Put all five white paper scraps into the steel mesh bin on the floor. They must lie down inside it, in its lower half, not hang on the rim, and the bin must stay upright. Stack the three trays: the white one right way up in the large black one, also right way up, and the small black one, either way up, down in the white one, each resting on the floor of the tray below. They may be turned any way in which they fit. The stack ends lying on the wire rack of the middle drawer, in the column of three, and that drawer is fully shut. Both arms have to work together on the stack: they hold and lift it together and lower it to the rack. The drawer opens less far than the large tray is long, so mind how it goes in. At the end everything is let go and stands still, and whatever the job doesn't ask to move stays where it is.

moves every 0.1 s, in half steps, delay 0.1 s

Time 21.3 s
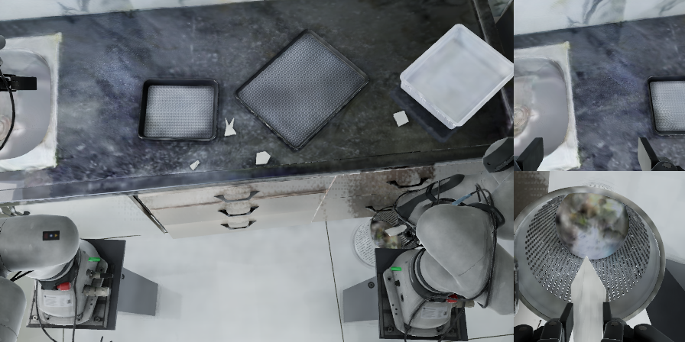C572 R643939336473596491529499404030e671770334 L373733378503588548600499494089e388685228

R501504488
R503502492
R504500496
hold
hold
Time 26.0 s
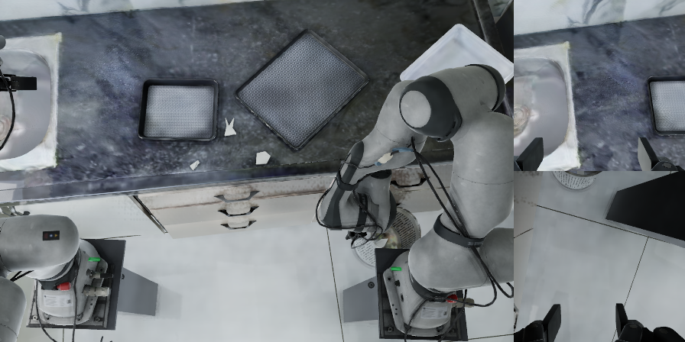C572 R572860322494597477542482411055e596694346 L373733378503588548600499494089e388685228

R399410530510460503500
R406422531510466505500
R412432531508468505500
R412440531505470507500
R408444531505468507500
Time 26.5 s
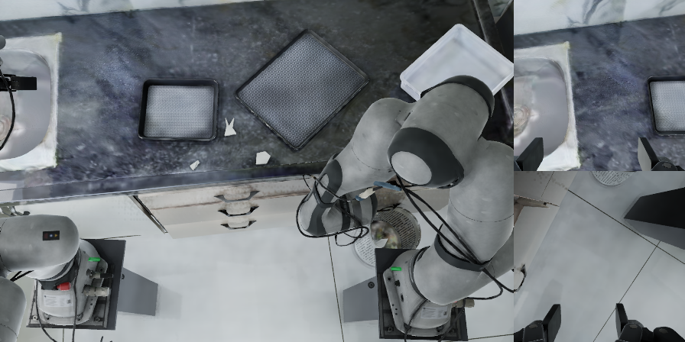C572 R554846326497598482564488424055e583676322 L373733378503588548600499494089e388685228

R402446530503468508495
R403446528503468508495
R401446530503468508500
R401448530505468509500
R401450530505468507500
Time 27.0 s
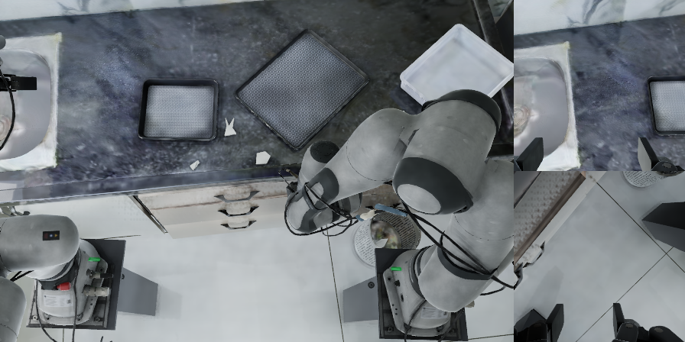C572 R539837331495599484579494438050e582671313 L373733378503588548600499494089e388685228

R399452530505468507500
R399452530503468506500
R398454532504468504500
R398454534504468504500
R398456534506468505500
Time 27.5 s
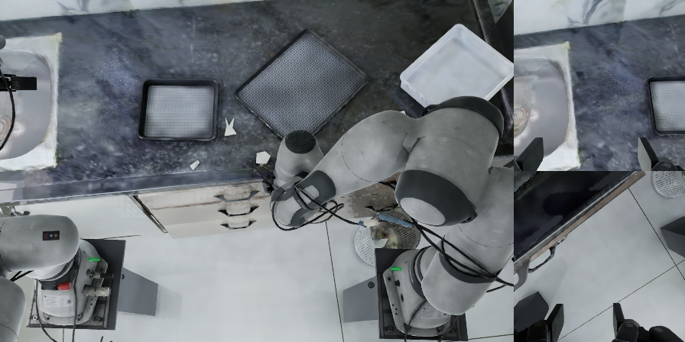C572 R524830336494599486588499453050e581670309 L373733378503588548600499494089e388685228

R396456534506468503500
R398460534506466503500
R396462534506466501500
R396466536506466501500
R394472538506466501500
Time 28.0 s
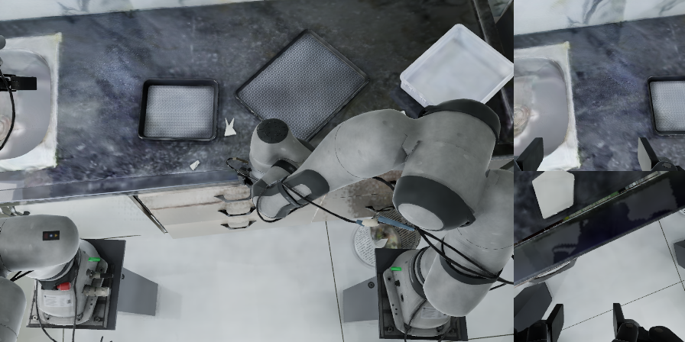C572 R509822342494599490595502470050e579670308 L373733378503588548600499494089e388685228

R394476540506464501500
R394478540506464499500
R392480539506464499500
R390480539504464498500
R388480539504464498500
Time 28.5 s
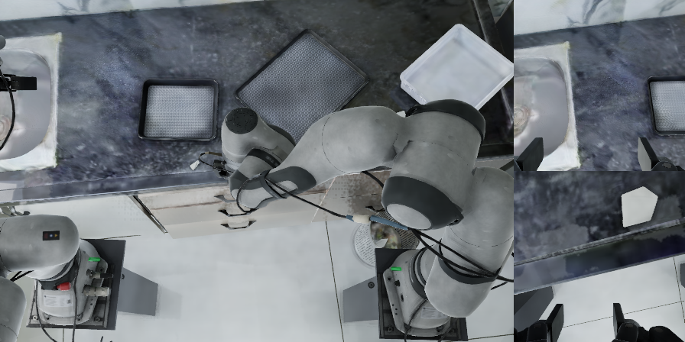C572 R493816348495600494599504488050e575674310 L373733378503588548600499494089e388685228

R387482541506464497500
R389482541506464497500
R413492529504472496500
R419496526504474496500
R425498523504476496500
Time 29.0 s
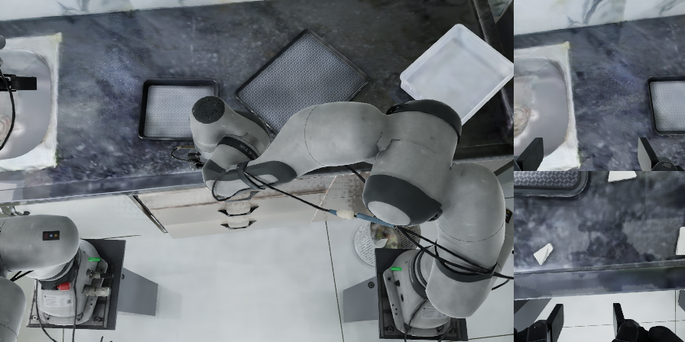C572 R479811354497600496600503504050e569679312 L373733378503588548600499494089e388685228

R427496523504476496500
R434496518502478498500
R440502516502480498500
R446506513502482498500
R453508509502484496500
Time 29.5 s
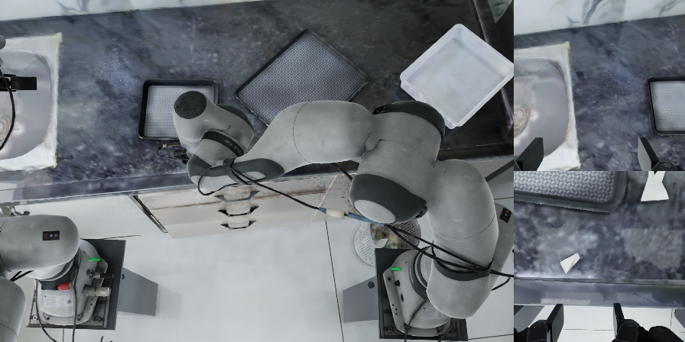C572 R471810358498600498599502513050e565684314 L373733378503588548600499494089e388685228

R455508508502486496500
R457506506502486498500
R457506508502486498500
R459506508502486498500
R463504504502488498500
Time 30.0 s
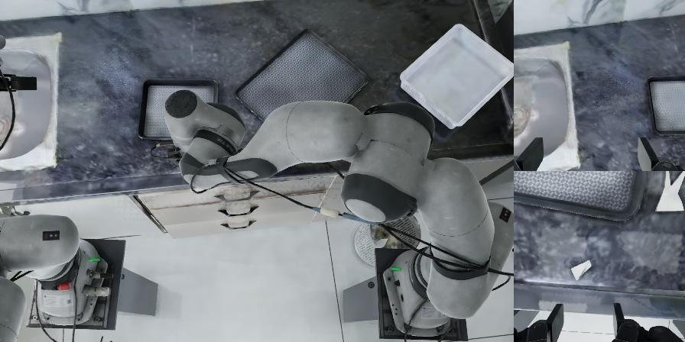C572 R467811359499600499599501516050e563687315 L373733378503588548600499494089e388685228

R470504501500490498500
R474502499500490498500
R476502498500492498500
R478500498500492498500
R478500496500492498500
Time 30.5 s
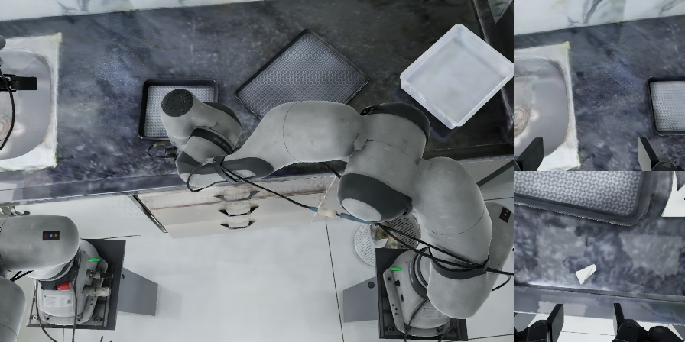C572 R466812360499600499598501518050e561689316 L373733378503588548600499494089e388685228

R480500496500492498500
R486502499
R492502499
hold
hold
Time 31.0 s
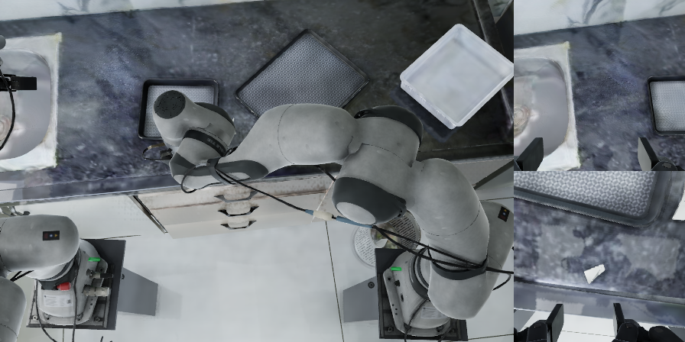C572 R463812360500600499598500522050e559690315 L373733378503588548600499494089e388685228

hold
R504498498
R502498498
R502498498
R502498498
R502498498
R502498498
R502498498
R501518508500496502500
R498536518500490502500
R495558530500486502500
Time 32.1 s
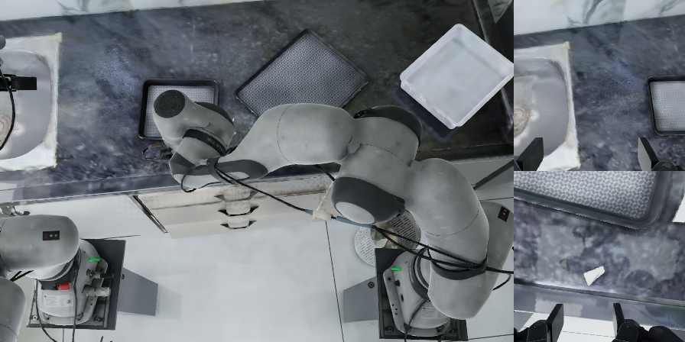C572 R464813361501600499597499524050e559692316 L373733378503588548600499494089e388685228

R490570535500484502500
R483560532502488504500
R477556528504490504500
R476550522503494506500
R476538516503494506500
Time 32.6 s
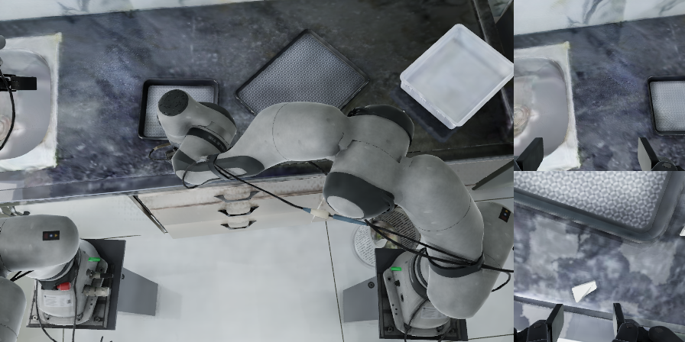C572 R465822364502600497596498530050e557697319 L373733378503588548600499494089e388685228

R479536514505496507500
R480532514506498505500
R482530514506498505500
R483530512506498505500
R483530512506498505500
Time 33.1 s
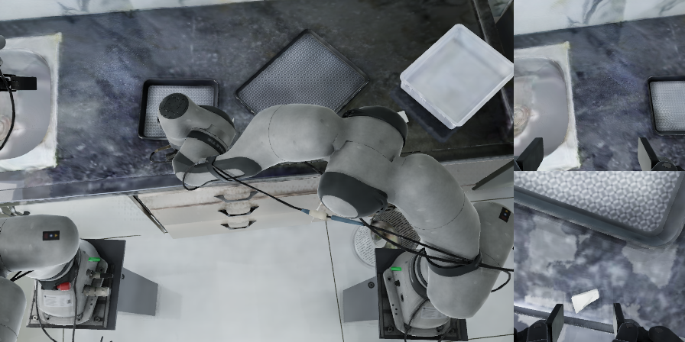C572 R464827364502600497595499530050e555700320 L373733378503588548600499494089e388685228

R483528512506498505500
R483526512506498505500
R483524512506498505500
R483520512506498505500
R483516512505498507500
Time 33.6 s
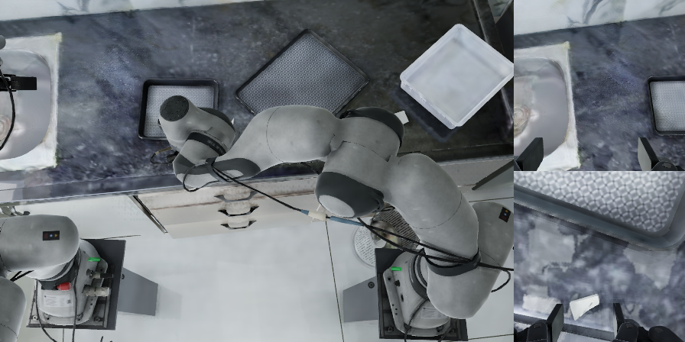C572 R464830364502600497595499530050e555702321 L373733378503588548600499494089e388685228

R483512512505498507500
R485510513506498505500
R487508513506498505500
R487508513506498505500
R489508509504500504500
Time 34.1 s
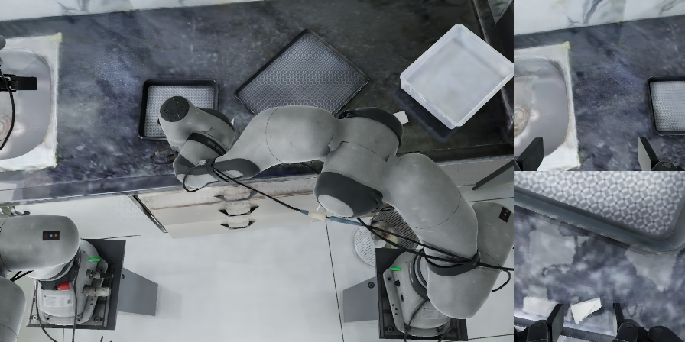C572 R463830365501600498595499531050e554702321 L373733378503588548600499494089e388685228

R491508505
R496504504
hold
hold
hold
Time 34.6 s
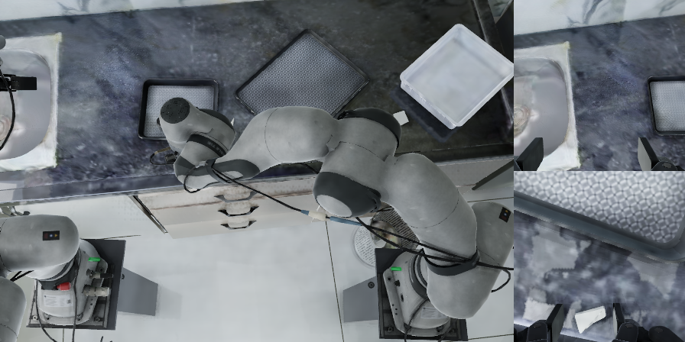C572 R462831366500600499595500531050e554703321 L373733378503588548600499494089e388685228

hold
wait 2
R500500498500500500460
R500500498500500500460
R500500496500500500460
R503504494500500500463
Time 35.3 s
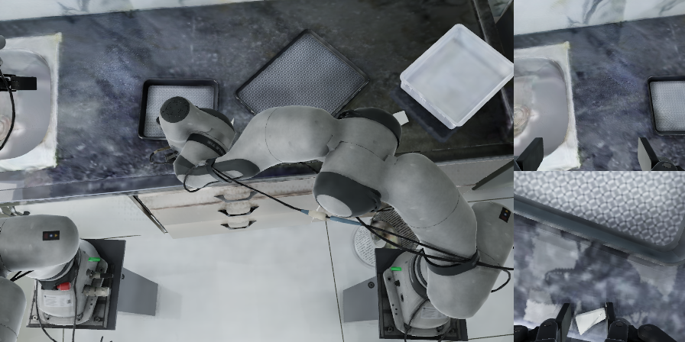C572 R462831366500600500595501531028e554703321 L373733378503588548600499494089e388685228

R505498494500500498472
R505498494500500498473
R505474494500500498473
R505448494500500498474
R505424494
R509404493
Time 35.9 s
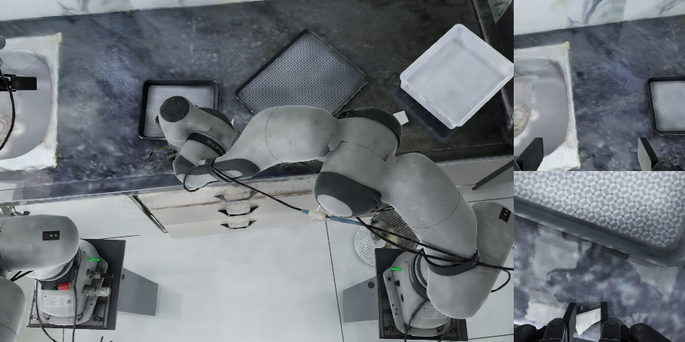C572 R461828367498600500595501531026e555702321 L373733378503588548600499494089e388685228

R515420489
R519444488
R524470484496500496490
R526488484494500495490
R526494482495500493490
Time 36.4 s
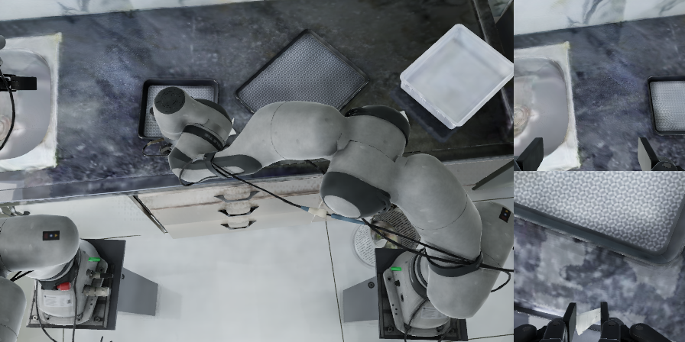C572 R460819367498600501595501531026e556698319 L373733378503588548600499494089e388685228

R524492484496500496490
R520488486
R513486489
R509488493
R504492496
